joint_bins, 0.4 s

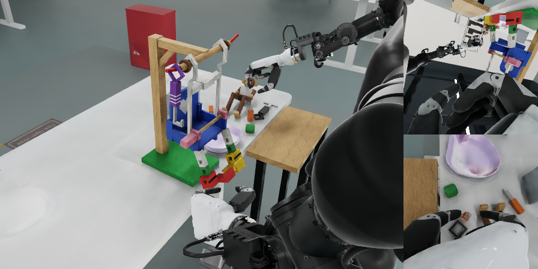R joints 50 -57 5 77 -65 -11 5, 464 -318 124, 16 54 -83, 99 -4 16, 28, tips -3 105 203, -6 156 209, -16 119 142, -33 122 143, -50 129 144. L joints -78 92 57 -123 26 17 -36, 242 251 209, 28 -96 -5, 91 28 -30, 30, tips 40 105 199, 44 159 203, 41 120 137, 59 124 134, 77 131 132. Camera -9 727 686, 46 -70 -55, -83 -55 1

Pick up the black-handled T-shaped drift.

120 144 112 98 102 119 119 93 128 128 128 128 128 128 128 128 128 128 128 128 128 128 128 128 128 128 128 128 128 128 93 128 128 128 128 128 128 128 128 128 128 128 128 128 128 128
